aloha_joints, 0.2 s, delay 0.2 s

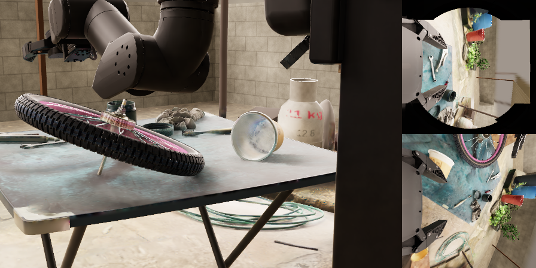R joints 36 -24 -25 -156 3 61 41, 352 -311 210, 71 22 -67, 48 -85 22, 108. L joints -1 8 -1 -120 8 42 -6, 584 210 234, 95 -17 -26, -17 -99 1, 108. Camera -652 706 296, 79 -59 -19, -60 -80 0
[-0.020, 0.145, -0.010, -2.092, 0.137, 0.727, -0.109, 1.00, 0.637, -0.412, -0.439, -2.721, 0.059, 1.061, 0.714, 1.00]

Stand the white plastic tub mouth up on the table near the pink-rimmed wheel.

[-0.020, 0.145, -0.010, -2.092, 0.137, 0.727, -0.109, 1.00, 0.768, -0.778, -0.236, -2.771, 0.214, 1.034, 0.641, 1.00]
